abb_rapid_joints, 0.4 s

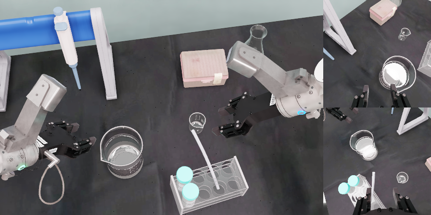R joints 58 46 -50 -86 31 55 62, 497 -121 197, 14 65 -75, 88 -43 -21, 43. L joints -41 50 36 -98 -42 59 -34, 519 163 162, 41 -58 -71, -74 -66 11, 43. Camera 168 44 985, 43 -6 -90, -13 -99 0
T_ROB_R: MoveAbsJ [58.2,45.6,-50.0,-85.8,31.0,55.0,61.6], vmax, fine, tool0;
T_ROB_R: g_MoveTo 42.6;
T_ROB_L: MoveAbsJ [-40.9,50.1,36.3,-98.3,-42.3,59.4,-33.8], vmax, fine, tool0;
T_ROB_L: g_MoveTo 42.9;

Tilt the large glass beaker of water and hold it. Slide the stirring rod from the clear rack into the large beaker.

T_ROB_R: MoveAbsJ [64.1,44.5,-56.1,-82.4,32.0,55.6,65.7], vmax, fine, tool0;
T_ROB_R: g_MoveTo 41.9;
T_ROB_L: MoveAbsJ [-44.8,50.0,39.0,-96.5,-42.4,61.7,-36.9], vmax, fine, tool0;
T_ROB_L: g_MoveTo 42.5;
